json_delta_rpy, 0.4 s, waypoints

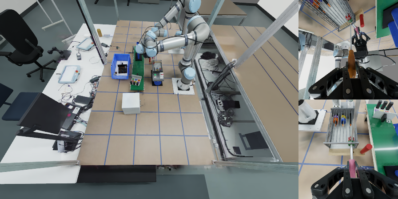R 370 10 126, -2 44 -90, 100 5 0, 20. L 372 102 342, -49 -77 -42, 85 -53 0, 27. Camera 461 1142 1032, -4 -49 -87, -100 0 5

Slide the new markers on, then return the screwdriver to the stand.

{"right": {"position": {"x": -0.6, "y": 7.9, "z": -0.2}, "rotation": {"roll": -0.1, "pitch": 0.0, "yaw": 0.0}, "grip": 0.00}, "left": {"position": {"x": 0.0, "y": 1.0, "z": -5.6}, "rotation": {"roll": 0.0, "pitch": 0.0, "yaw": -0.1}, "grip": 0.00}}
